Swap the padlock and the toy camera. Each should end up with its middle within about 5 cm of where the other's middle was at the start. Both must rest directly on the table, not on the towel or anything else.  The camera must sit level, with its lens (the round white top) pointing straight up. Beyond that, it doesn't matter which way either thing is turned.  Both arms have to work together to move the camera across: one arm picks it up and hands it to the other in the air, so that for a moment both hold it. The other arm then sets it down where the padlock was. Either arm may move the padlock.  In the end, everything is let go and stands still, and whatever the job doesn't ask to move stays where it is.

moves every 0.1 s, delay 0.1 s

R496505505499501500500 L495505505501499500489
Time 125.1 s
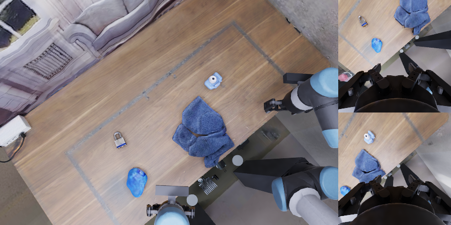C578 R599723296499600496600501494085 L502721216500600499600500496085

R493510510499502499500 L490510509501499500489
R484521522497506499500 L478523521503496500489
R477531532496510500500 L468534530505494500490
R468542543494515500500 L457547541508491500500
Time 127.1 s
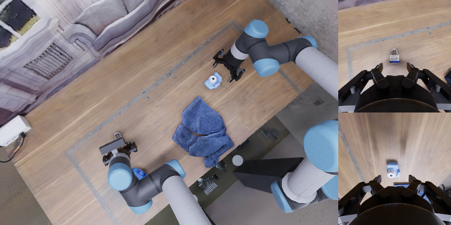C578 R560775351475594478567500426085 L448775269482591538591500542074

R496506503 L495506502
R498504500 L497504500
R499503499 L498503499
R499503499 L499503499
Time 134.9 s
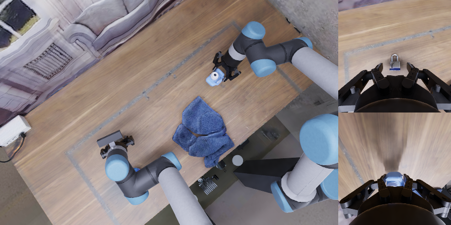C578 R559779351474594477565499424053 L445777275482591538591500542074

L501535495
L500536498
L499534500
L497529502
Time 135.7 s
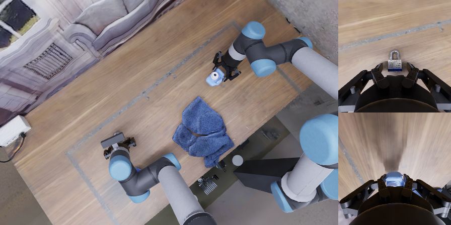C578 R559779351474594477565499424053 L445790275482591538591500542074

L498503502
L498501502500500500460
L498500502500500500460
L499500501500500500460
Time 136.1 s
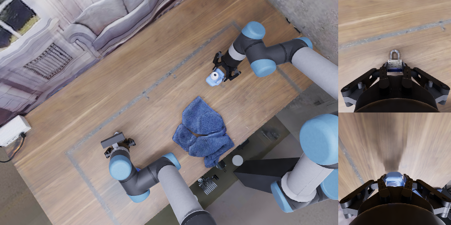C578 R559779351474594477565499424053 L445791275482591538590500543040

L499500501500500500460
L499500501500500500460
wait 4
L499493501
L499486500
L500471500
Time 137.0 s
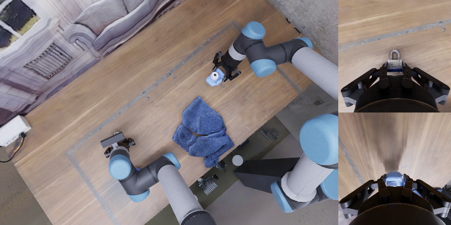C578 R559779351474594477565499424053 L445791275482591537590500543040

L500456500
L500453500
L499454501
L499465501
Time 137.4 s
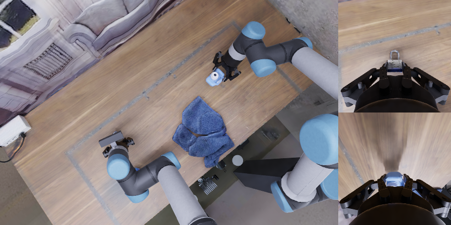C578 R559779351474594477565499424053 L445784275482591537591500543040

L499476501
L500485500
L500490500
L500494500
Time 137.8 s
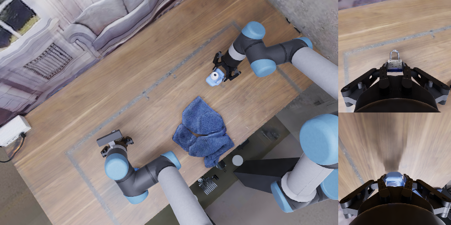C578 R559779351474594477565499424053 L445777275482591537591500543040

L500496500
L500498500
hold
hold
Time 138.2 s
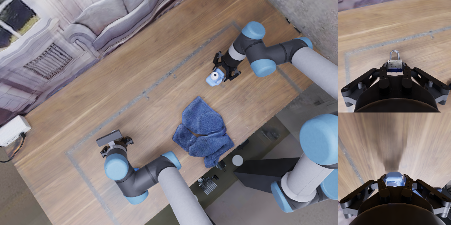C578 R559779351474594477565499424053 L445776275482591537591500543040

hold
R502496507500498500490 L507495505501501500490
R504492514501496501490 L514490510501502500490
R508485527501491501490 L532483521501506500490
R512479538501487500490 L548478531500509500490
R515475547500482500490 L567477542500515500490
R517473552500479500490 L580479549500519500490
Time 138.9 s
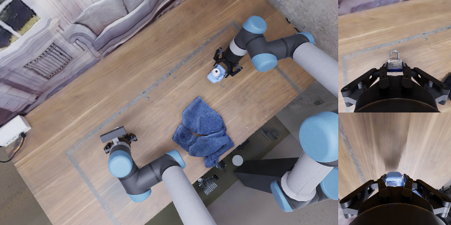C578 R560776356475594476570500429053 L451772280483591539592500539040

R518471554500477500490 L590484555500523500490
R519471555500477500490 L595488557499526500490
R517474550500481500490 L598493559499528500490
R515477544500485500490 L600496560499530500490
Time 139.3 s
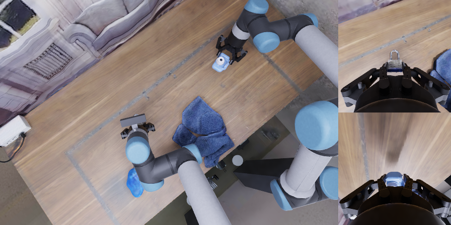C578 R564769368480594472582500443053 L471768293490591541598500522040

R511484532500490500490 L600498561500531500490
R508490521500494500490 L601500562500531500490
R505495512500497500490 L601502562500531500490
R503498507 L601503562500531500490
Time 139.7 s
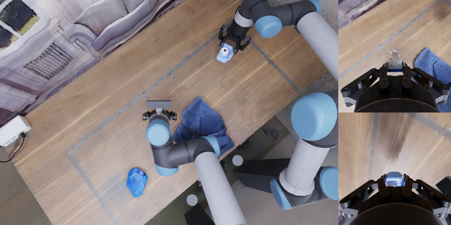C578 R567765376483594470587500451053 L494766307501591542600500497040

R502500504 L601504562499530500490
R502500503 L600504562499529500490
R502501503 L600508561499527500490
R502501502 L600511561499525500490
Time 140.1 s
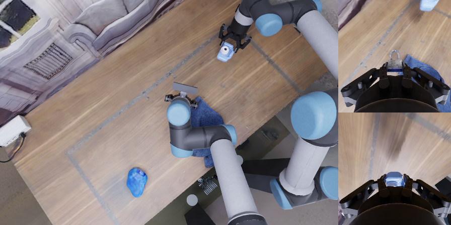C578 R567764377483594470588500452053 L518766322511591541596501472040

R502501502 L596523558500520499490
R502501502 L592533556500516499490
R502501502 L574548545500511500490
R501501502 L557560534499506500490
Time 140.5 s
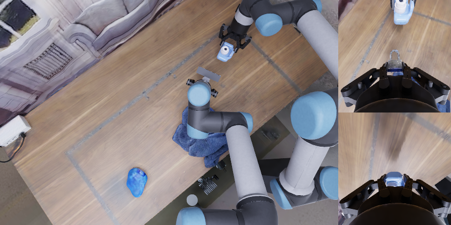C578 R567764377483594470588500452053 L541770336518591538590500456040

R501501502 L537560522499503500490
R501501502 L522555512
L512546506
L506537503
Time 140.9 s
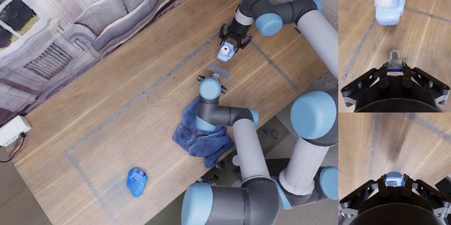C578 R567764378483594470588500452053 L552783343520591537588500452040

L503526501
L502518500
L501512499
L501509499
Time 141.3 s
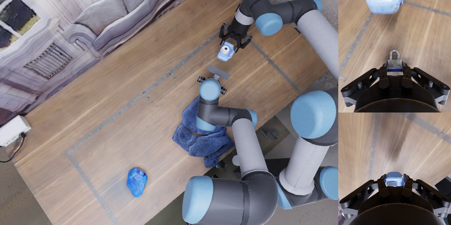C578 R568765378483594470588500452053 L553788344520591537588500452040

L501507499
L501506499
L501505499
L500504499
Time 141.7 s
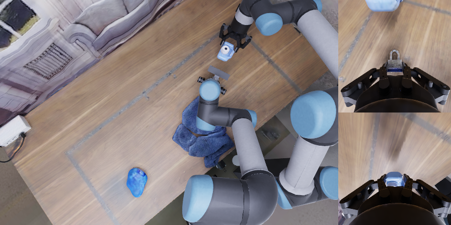C578 R568765378483594470588500452053 L553789344520591537588500452040

L500504499
L500503499
hold
hold
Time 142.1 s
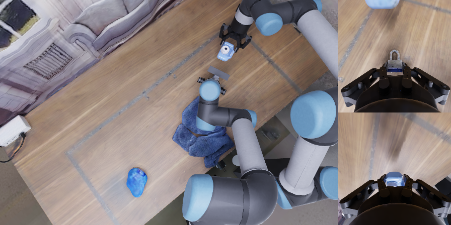C578 R568765378483594470588500452053 L553790344520591537588500452040

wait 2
L500500499500500500540
L500500499500500500540
L500499499500500500540
L500499499500500500540
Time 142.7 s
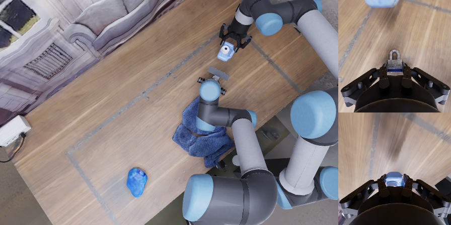C578 R568765378483594470588500452053 L553791343520591537588500452042

L499490499500500500540
L499481499500500500527
R493500493 L496462496501500500511
R487500487 L492445493501500500505
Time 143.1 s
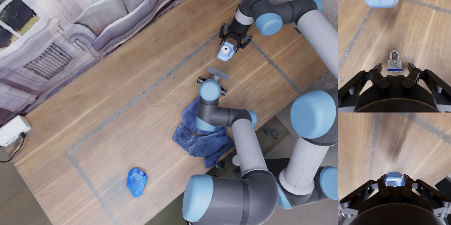C578 R568765378483594470588500452053 L553790343520591536588500452081

R472500472 L479434484
R458500459 L467428476502500499500
R444499445 L449431464503500498500
R434500435 L435435455504500498500
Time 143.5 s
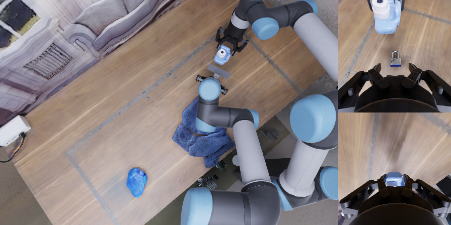C578 R562765372483594470588500452053 L549776340520591537588500452085

R427500428 L423443448505500497500
R423500424 L416450443505500497500
R421500422 L415458443505500497500
R420499420 L416464443505500498500
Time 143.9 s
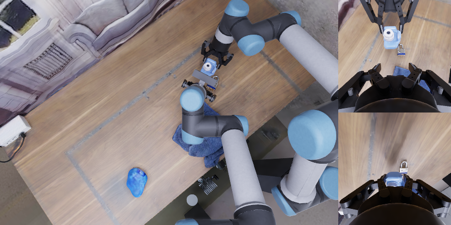C578 R545766356484594470588500452053 L532763329522589540588500452085

R424499423 L430471452504500498500
R427499427 L442477460503500499500
R440499439 L461484473
R452499451 L476489483
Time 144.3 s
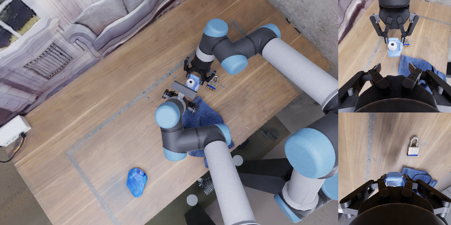C578 R527766339484594470588500452053 L515756317524587543588500452085

R468499467 L486492490
R480499480 L493494494
R489499489 L496496497
R494499494 L499497499
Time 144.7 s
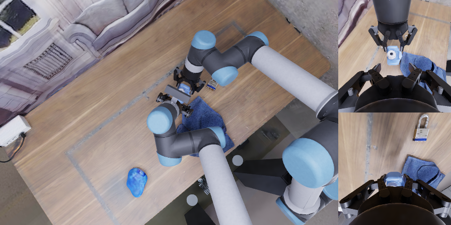C578 R518766329484594470588500452053 L510754314524587543588500452085

R497499497
R498499498
hold
hold
